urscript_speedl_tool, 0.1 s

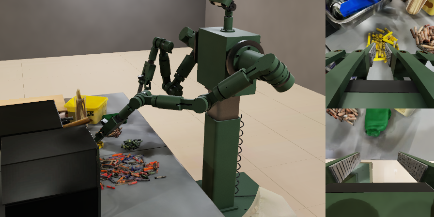R -131 732 2192, -28 95 -11, -34 1 94, 85. L -331 817 1773, -61 71 36, 50 0 87, 23. Camera 858, 0 34 94, 100 0 0

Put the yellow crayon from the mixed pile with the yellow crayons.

speedl(in_tool([0.000, 0.000, 0.000, 0.00, 0.00, 0.00]), a=5) # right
rq_move(0) # right
speedl(in_tool([-0.002, 0.005, 0.003, 0.00, 0.00, 0.00]), a=5) # left
rq_move(205) # left
